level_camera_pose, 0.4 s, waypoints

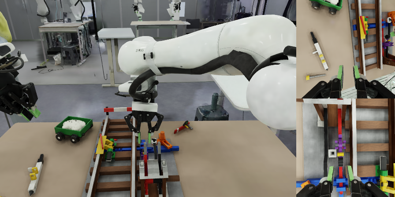R -17 455 625, 1 93 -36, -100 -1 -4, 25. L -345 317 561, 41 89 19, 91 -41 -2, 20. Camera 557, 0 43 90, 100 1 0
R496614406501593464400499496025 L414579390541589519591459498020

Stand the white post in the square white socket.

R509608403488596475409500541024 L409601387511593535598484511033
